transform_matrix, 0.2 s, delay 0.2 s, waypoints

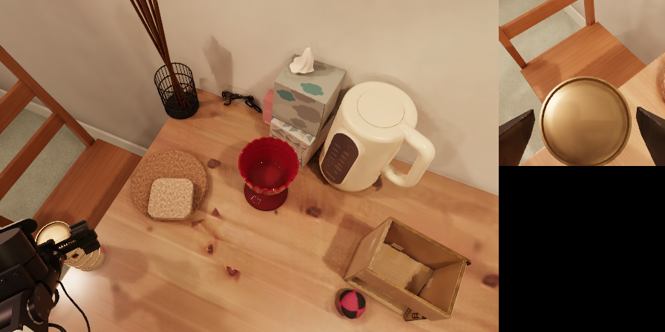R 323 398 157, 44 54 -72, 78 -63 0, 83. Camera 313 -6 784, 42 17 -89, 37 -93 -1
matrix: 0.454 0.776 0.438 0.323 0.554 -0.631 0.542 0.398 0.697 -0.004 -0.717 0.157; gripper: 0.083

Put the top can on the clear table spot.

matrix: 0.449 0.776 0.443 0.326 0.554 -0.631 0.543 0.401 0.701 0.002 -0.713 0.156; gripper: 0.053
